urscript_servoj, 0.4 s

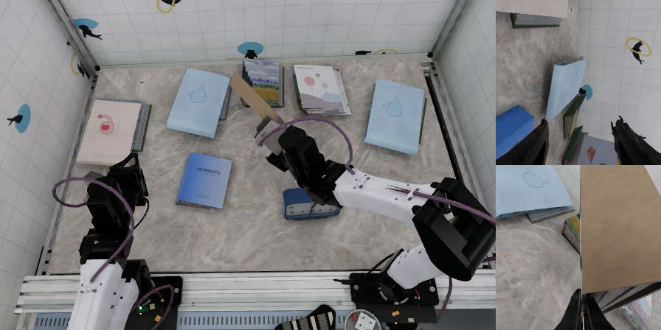R joints 48 85 46 13 24 -25, 347 -41 175, 87 31 -39, 49 -68 54, 2. L joints 0 28 16 -8 0 -90, 266 306 174, 95 1 -32, 32 0 95, 47. Camera -172 -7 943, 49 5 -87, 0 -100 -5
servoj([0.8431, 1.4837, 0.8053, 0.2318, 0.4234, -0.4307]) # right
rq_move(250) # right
servoj([-0.0033, 0.4824, 0.2856, -0.1342, 0.0015, -1.5738]) # left
rq_move(124) # left

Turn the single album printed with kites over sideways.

servoj([1.0221, 1.7324, 0.9974, -0.0465, 1.0180, -0.6781]) # right
rq_move(255) # right
rq_move(123) # left
